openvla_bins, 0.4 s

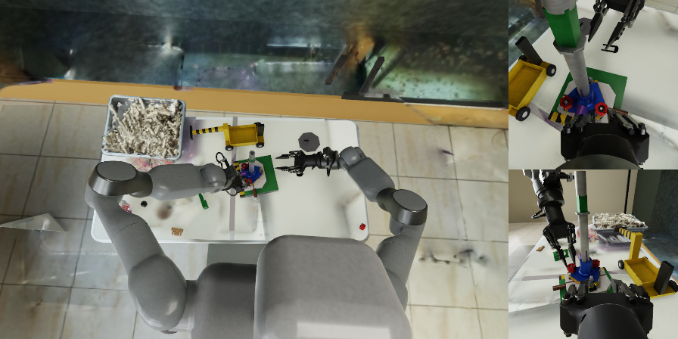R 99 -27 1330, -91 6 42, 8 -94 32, 44. L -28 52 1343, 44 5 90, 47 84 -27, 24. Camera 1388, 1 -31 -95

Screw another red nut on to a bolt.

128 128 128 128 128 128 130 127 127 129 126 145 180 0
